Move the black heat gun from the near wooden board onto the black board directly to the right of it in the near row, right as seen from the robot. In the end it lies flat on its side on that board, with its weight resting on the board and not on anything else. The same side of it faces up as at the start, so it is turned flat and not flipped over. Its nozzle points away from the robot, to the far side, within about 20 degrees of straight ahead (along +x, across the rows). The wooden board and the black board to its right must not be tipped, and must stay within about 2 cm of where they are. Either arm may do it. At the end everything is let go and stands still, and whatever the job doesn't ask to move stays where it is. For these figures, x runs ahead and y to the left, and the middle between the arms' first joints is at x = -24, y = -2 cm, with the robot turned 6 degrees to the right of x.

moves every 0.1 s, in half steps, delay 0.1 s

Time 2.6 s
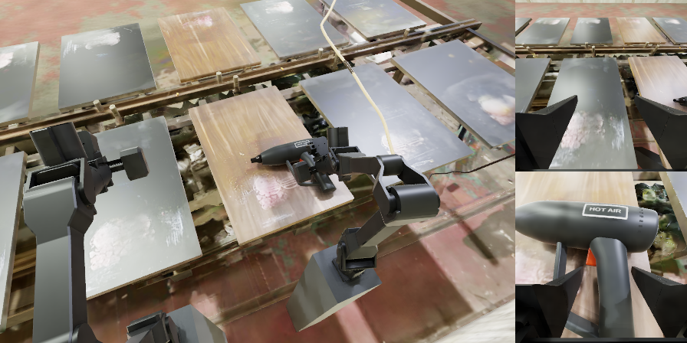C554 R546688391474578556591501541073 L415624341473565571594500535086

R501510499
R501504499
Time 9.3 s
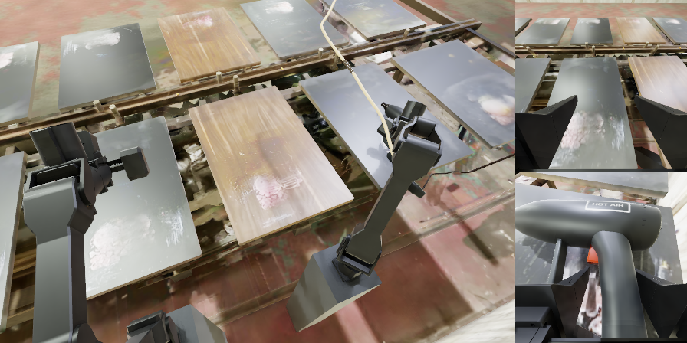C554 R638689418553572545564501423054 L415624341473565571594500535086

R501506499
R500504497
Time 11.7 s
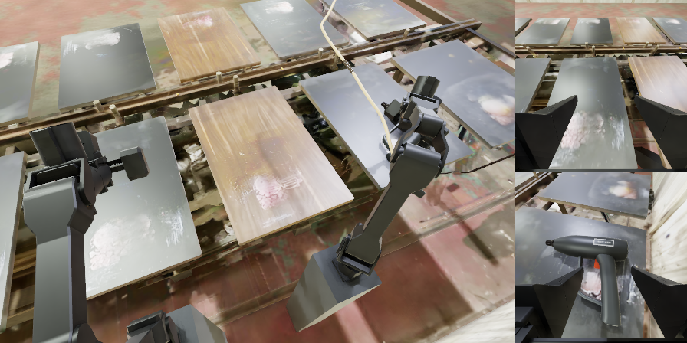C554 R634664414554571545563501422072 L415624341473565571594500535086

hold
hold
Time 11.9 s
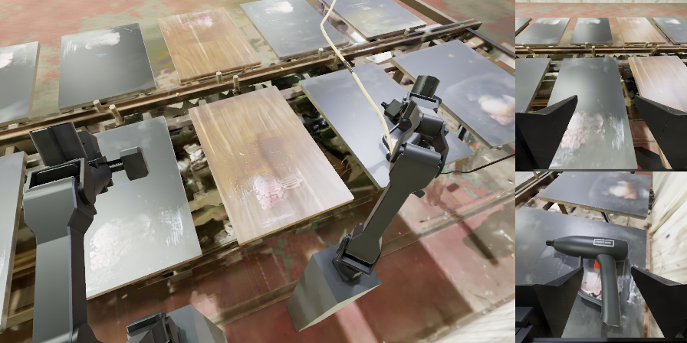C554 R634664414554571545563501422072 L415624341473565571594500535086

hold
hold
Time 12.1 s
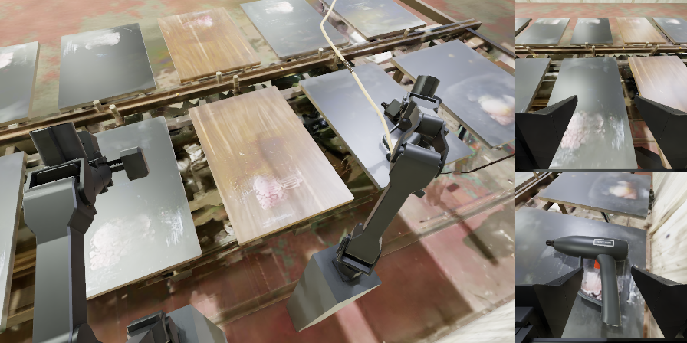C554 R634664414554571545563501422072 L415624341473565571594500535086

hold
hold
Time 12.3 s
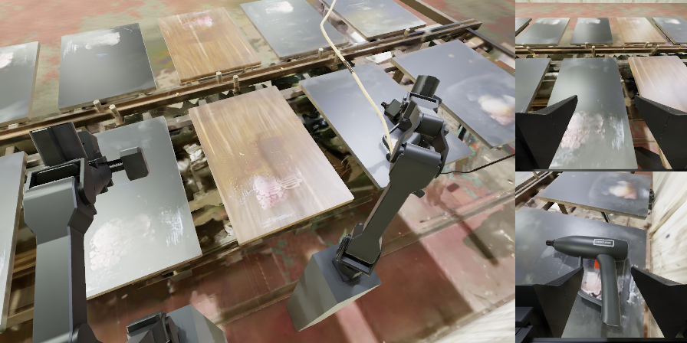C554 R634664414554571545563501422072 L415624341473565571594500535086

hold
hold
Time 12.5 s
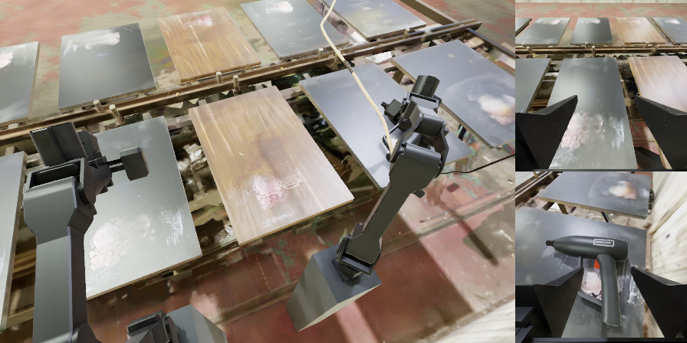C554 R634664414554571545563501422072 L415624341473565571594500535086

hold
hold
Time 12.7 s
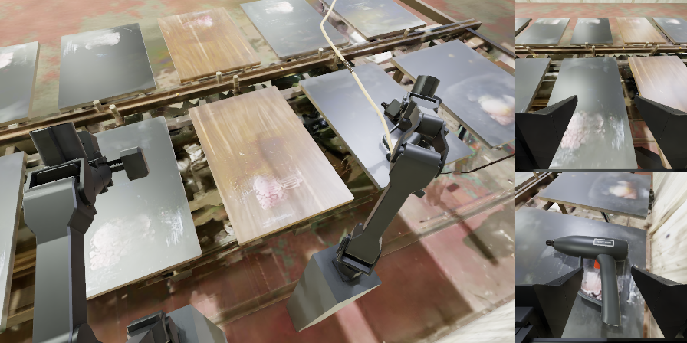C554 R634664414554571545563501422072 L415624341473565571594500535086

hold
hold
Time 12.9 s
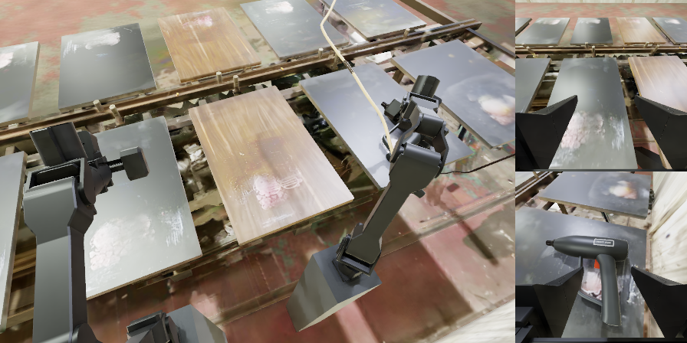C554 R634664414554571545563501422072 L415624341473565571594500535086

done
